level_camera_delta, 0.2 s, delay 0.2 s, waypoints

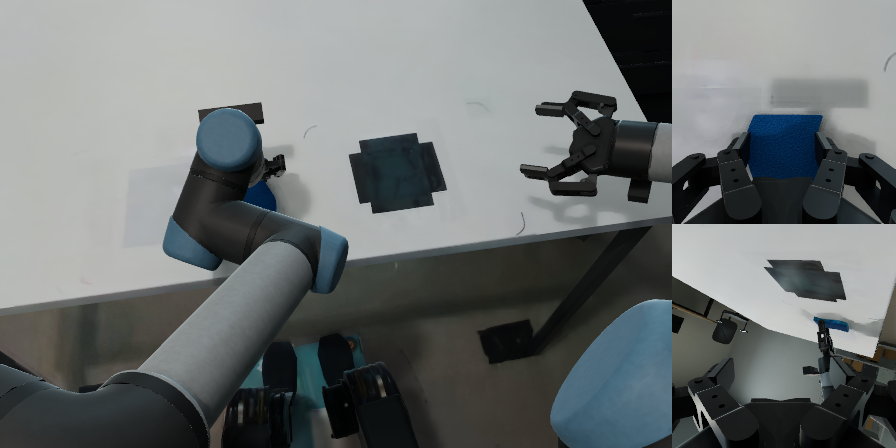R 280 688 555, -85 33 40, -29 33 -90, 85. L -152 836 594, -8 90 44, 99 1 17, 55. Camera 856, 0 86 52, 100 0 0

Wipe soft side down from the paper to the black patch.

R500500500500500500499 L644502516500505500460
